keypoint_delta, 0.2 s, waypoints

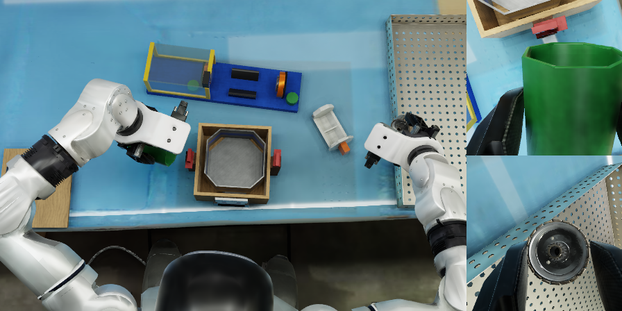R 306 845 260, 1 71 71, 32 -67 67, 39. L -125 793 209, 25 96 -9, -34 0 -94, 52. Camera 955, 0 97 24, 100 0 0

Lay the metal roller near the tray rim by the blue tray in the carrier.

R478494509515474526477525476 L499500500506500510498500490
